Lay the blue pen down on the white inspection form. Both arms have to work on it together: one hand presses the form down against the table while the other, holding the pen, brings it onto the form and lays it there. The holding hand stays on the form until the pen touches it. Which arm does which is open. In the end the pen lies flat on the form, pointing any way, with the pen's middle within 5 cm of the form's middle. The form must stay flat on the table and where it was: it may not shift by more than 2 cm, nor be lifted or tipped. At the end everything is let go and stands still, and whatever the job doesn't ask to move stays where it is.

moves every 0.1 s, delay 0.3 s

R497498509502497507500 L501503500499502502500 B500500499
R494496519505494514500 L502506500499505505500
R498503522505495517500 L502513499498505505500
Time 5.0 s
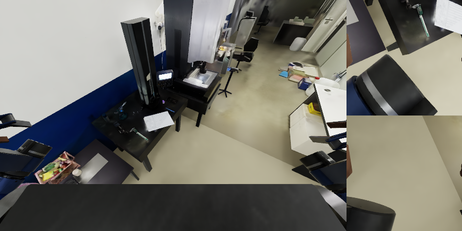C548 R627586308497583555583472548075 L369586308502584555580466549076 E500548

R502509524505496518500 L503517499498505505500
R507521521504498517500 L506522500499505504500
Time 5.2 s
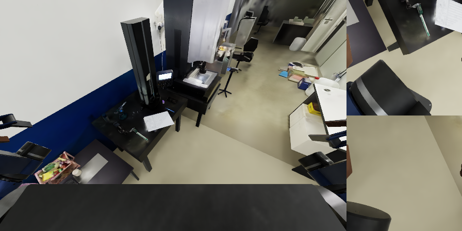C548 R626586311489582556583477550075 L369587309501584554582468547076 E500548

R512528519501498516500 L507527502500505503500
R505518514505500509500 L503518501499503502500
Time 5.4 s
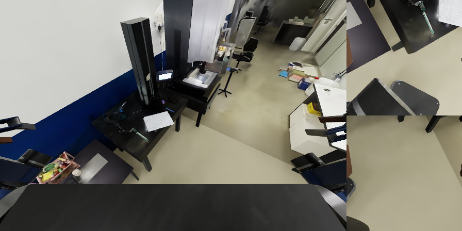C548 R626587316476577559584486553075 L369590309500585553586472544076 E500548

R503518507504501504500 L504517501499502502500
R507529503500500503500 L505525503499505506500
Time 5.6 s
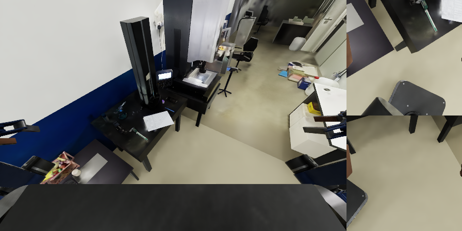C548 R628589320465573559584497555075 L370592309500585553588475541076 E500548

R507528505501500503500 L509527508500504504500
R506528505502500503500 L509527508500504503500
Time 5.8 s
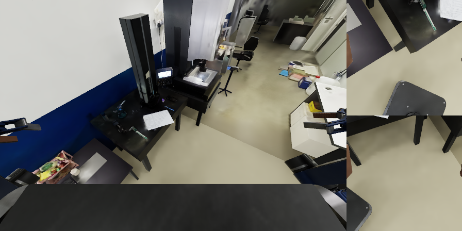C548 R629588323460568561584500555075 L372590310500585553588475539076 E500548

R506528505 L510527509500504503500
R505527505501500502500 L512526512501504503500
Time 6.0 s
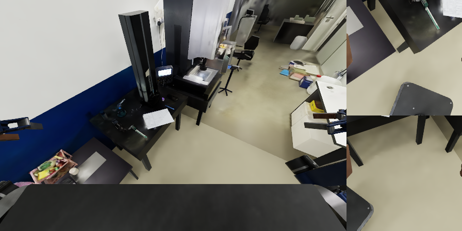C548 R630589324458567561583502555075 L373590312499584554590477536076 E500548

R504527504 L514527513501505504500
R504527503501501501500 L516527515501504503500
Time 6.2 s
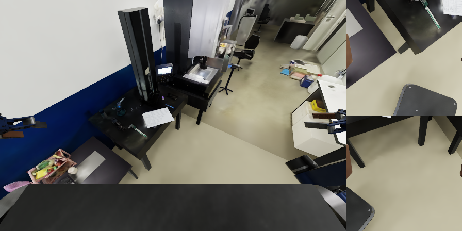C548 R632589325456566561583504556075 L375590314499584555592479533076 E500548

R504526503 L518528515501505503500
R504526503502501501500 L519529516501506503500
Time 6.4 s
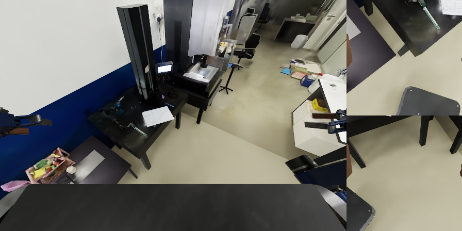C548 R633590325455566561583505556075 L378589317499583556593480530076 E500548

R503526503 L522531516501506502500
R503527503501501501500 L525533515501507503500
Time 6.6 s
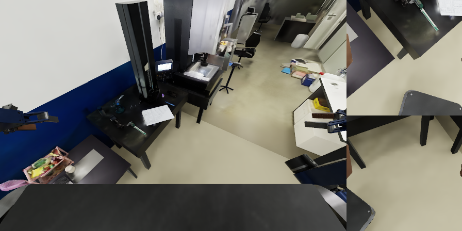C548 R633591326454565561583506556075 L382589321500582558595482527076 E500548

R503527503 L527535515501509503500
R502527502 L530536514500510502500
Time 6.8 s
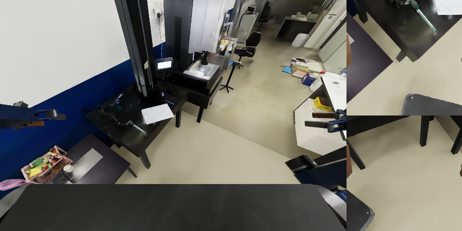C548 R634591327454564561583506556075 L386590325501581559596483523076 E500548

R502527502502501501500 L532538511500509501500
R502527502 L534539510500511501500
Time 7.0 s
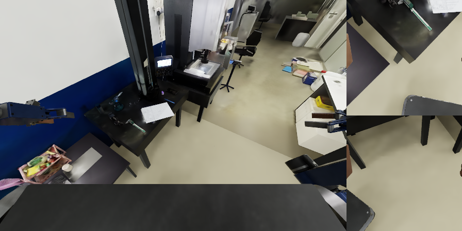C548 R635592327453564561583507556075 L393591329503580560597484517076 E500548

R502528502501501502500 L535541507499512502500
R502529502 L536542505499512502500
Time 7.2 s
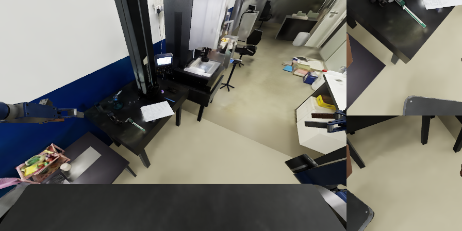C548 R636592328453563561582508556075 L399594332507580560598484510076 E500548

R504529502500499502500 L536542503499512502500
R502518501502501502500 L520526500499507501500
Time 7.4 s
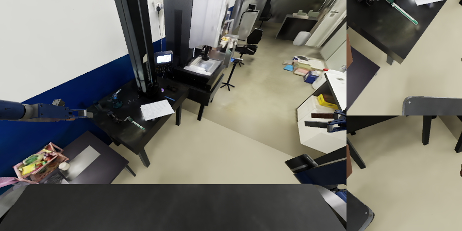C548 R636593328451563561582509556075 L407597335511579560599485502076 E500548

R501517501502501502500 L521526500500507501500
R503527501500499502500 L531536503500510501500
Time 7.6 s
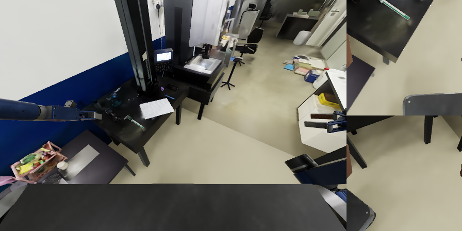C548 R637594328450562560582510557075 L414600336515580558599486494076 E500548

R504531502500499503500 L534543499499512502500
R504532502500498504500 L533543499500512503500
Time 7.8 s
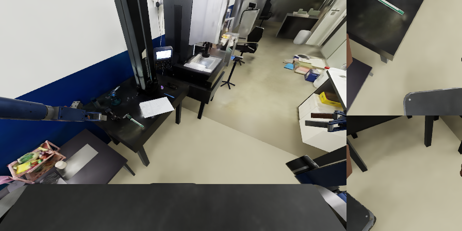C548 R637593329449560562582511557075 L418601337517580557599487489076 E500548

R504533502500498505500 L533542499500512503500
R506528506502494514500 L533531499500511502500
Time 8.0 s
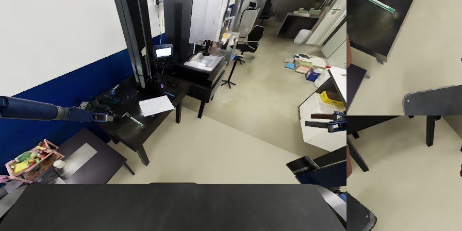C548 R638594329447559561581513557075 L425603338521580556597488482076 E500548

R507523509504489521500 L532520499500511503500
R501522513509485531500 L531514500500511503500
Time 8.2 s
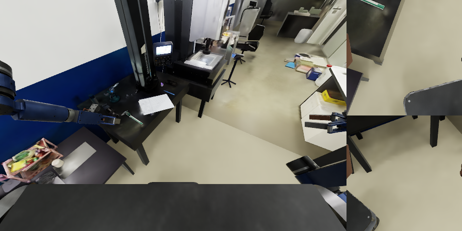C548 R639596329444557560579516559075 L432607338524581554596490473076 E500548

R496523518513484540500 L531513500501510502500
R486523517517488545500 L530513500501510502500
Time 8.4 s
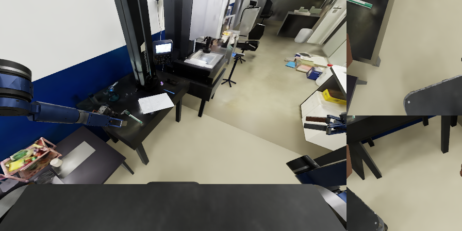C548 R640600331433548557573525564075 L439610338526581553594492466076 E500548

R478522515519491547500 L530512499501510502500
R470522511518499549500 L529511500501509502500
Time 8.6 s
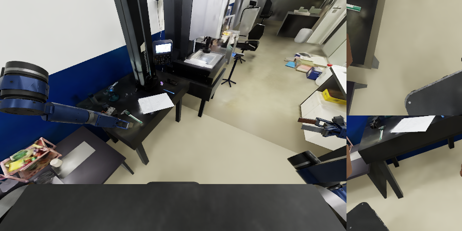C548 R640605334417523551556536575075 L445613339529581551591494459076 E500548

R469518508515505546500 L528511500501508502500
R479511504507504528500 L516506499501505501500
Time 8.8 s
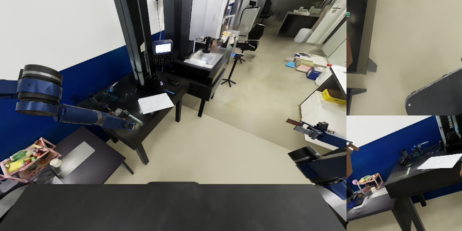C548 R636611337412485545536540584075 L452615340531581550588496452076 E500548

R475513508499511527500 L515506498501505500500
R460524513495519537500 L522508500501506501500
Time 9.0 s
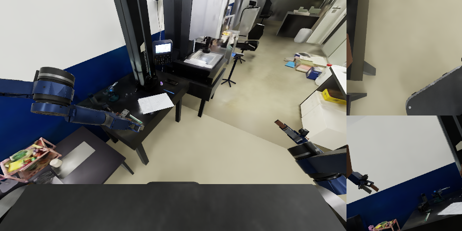C548 R629615339425449541523538589075 L458617340533581549585497447076 E500548

R459526510492514528500 L524509499501507501500
R472509505490506514500 L514504498500504500500
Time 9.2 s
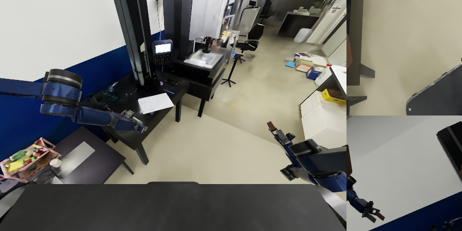C548 R624618340440433543520540589075 L461619340534581548583498444076 E500548

R466508504486508516500 L513504499500503500500
R463507511479505514500 L518505500500505501500
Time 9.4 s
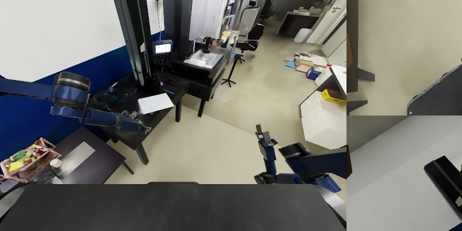C548 R614625343466422553520549585075 L466621341536580548580500440076 E500548

R465505517476498508500 L519506498500506501500
R480495523478491495500 L518506499500505500500
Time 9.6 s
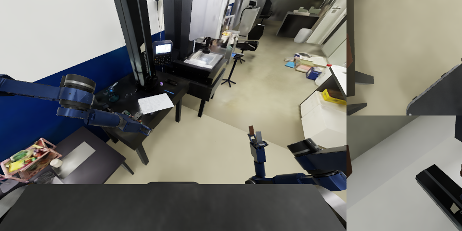C548 R607627344479424561520558579075 L469622341537580547579500438076 E500548

R485488528480484485500 L517506499499505500500
R493492521482481473500 L515505498499504500500
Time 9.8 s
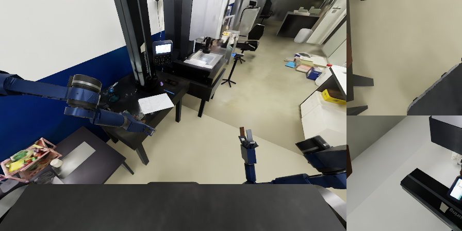C548 R597629347486435575515573567075 L473624341538580546576501435076 E500548

R495499512482480465500 L513504499499503499500
R497514501480482465500 L508502499
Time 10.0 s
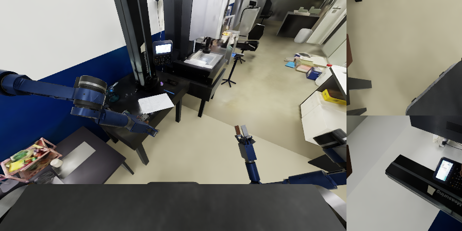C548 R592629353475450583514583554075 L476625341540581544574501433076 E500548

R496527491479485466500 L502501498
R493515500482486467500 L500500498
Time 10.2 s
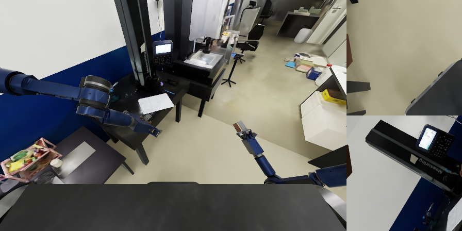C548 R588629356453471583526586544075 L479626341541581543572500431076 E500548

R490497512486486469500
R497482523491490470500
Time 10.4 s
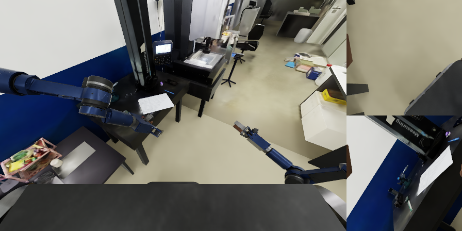C548 R586635355437500578543584534075 L481626341542581542571499430076 E500548

R505473530494494471500
R513477532493498473500
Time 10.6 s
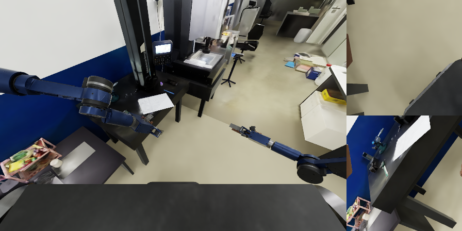C548 R582638354432527568559575529075 L481626341542581542571499430076 E500548

R519483532493501475500
R507482525491502479500
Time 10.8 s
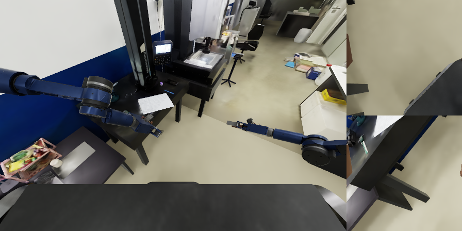C548 R582636358435548559573562529075 L481626341542581542571499430076 E500548

R496482518489502481500
R491483510490501484500
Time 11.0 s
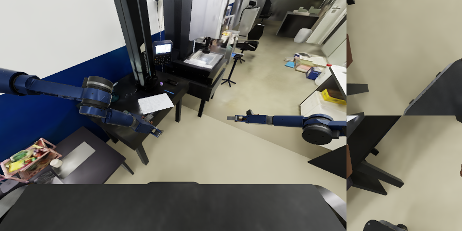C548 R585633364447565554584548526075 L481626341542581542571499430076 E500548

R489484504490501486500
R484486501490499485500
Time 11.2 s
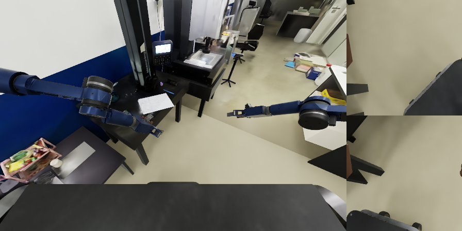C548 R587631368459578548591535520075 L481626341542581542571499430076 E500548

R477485501492498485500
R466490497492496484500
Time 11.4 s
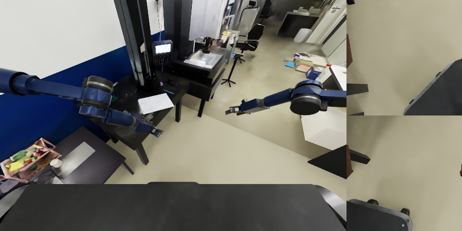C548 R585629368470586541595525517075 L481626341542581542571499430076 E500548

R458494493492494484500
R472496496496496492500
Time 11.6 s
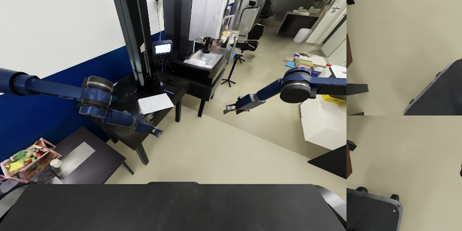C548 R582626368481592534598514516075 L481626341542581542571499430076 E500548

R491498501
R502498503
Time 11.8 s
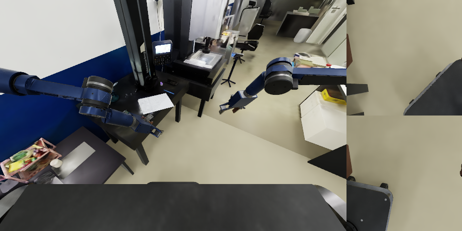C548 R575625366492596527598503519075 L481626341542581542571499430076 E500548

R502498502
R502499502
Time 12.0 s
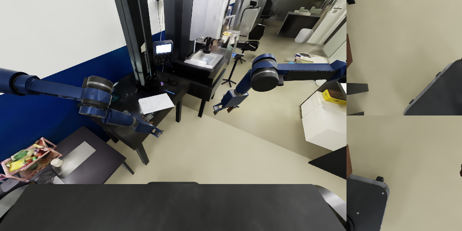C548 R569624366495597525597499522075 L481626341542581542571499430076 E500548

R502499502
hold
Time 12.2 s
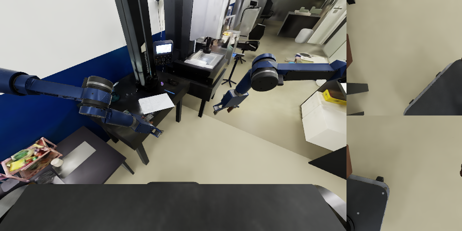C548 R569624366495597525597499522075 L481626341542581542571499430076 E500548

hold
hold
B504497504
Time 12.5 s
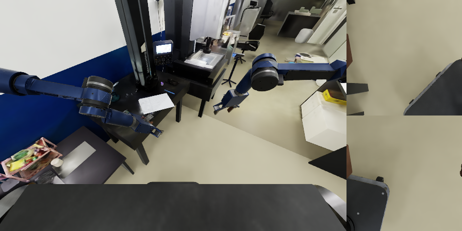C548 R570624366495597525598499522075 L481626341542581542571499430076 E500548

B509495508
B513492512
B515491512
B516490514
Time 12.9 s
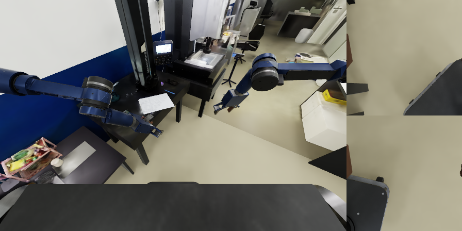C548 R570624366495597525598499522075 L481626341542581542571499430076 E500548

B516490515
B516490515
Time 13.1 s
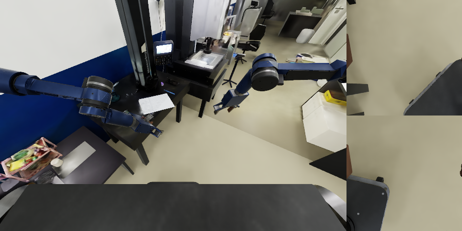C548 R570624366495597525598499522075 L481626341542581542571499430076 E500548

B516490515
B516490515
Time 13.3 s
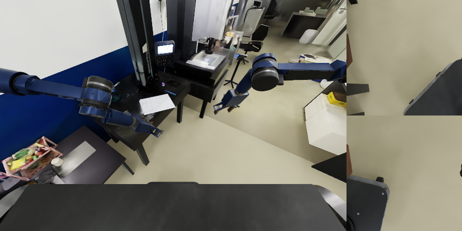C548 R570624366495597525598499522075 L481626341542581542571499430076 E500548

B516490515
B516490515
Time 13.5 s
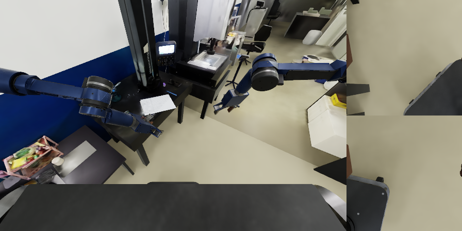C548 R570624366495597525598499522075 L481626341542581542571499430076 E500548

B516490515
B516491515
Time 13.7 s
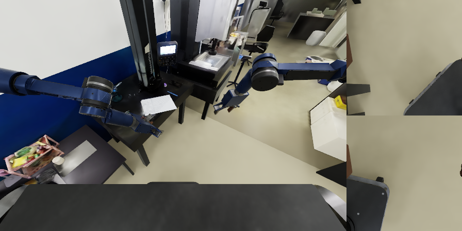C548 R570624366495597525598499522075 L481626341542581542571499430076 E500548

B517491515
B517490515
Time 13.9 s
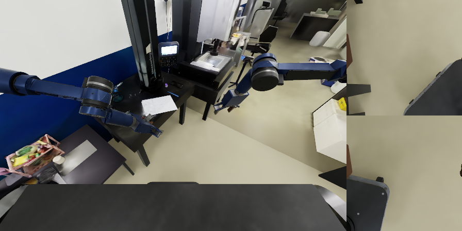C548 R570624366495597525598499522075 L481626341542581542571499430076 E500548

B517490515
B516490515
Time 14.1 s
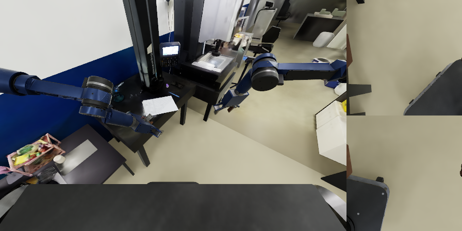C548 R570624366495597525598499522075 L481626341542581542571499430076 E500548

B516490515
B516490515
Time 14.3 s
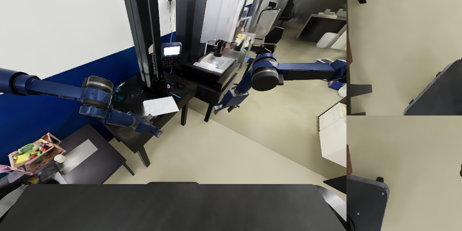C548 R570624366495597525598499522075 L481626341542581542571499430076 E500548

B516490515
B516490515
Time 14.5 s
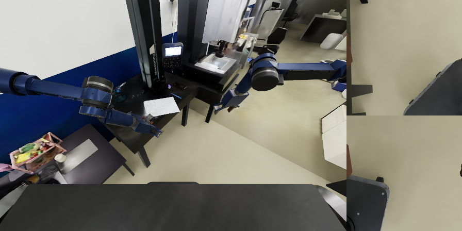C548 R570624366495597525598499522075 L481626341542581542571499430076 E500548

B516490516
B516490515
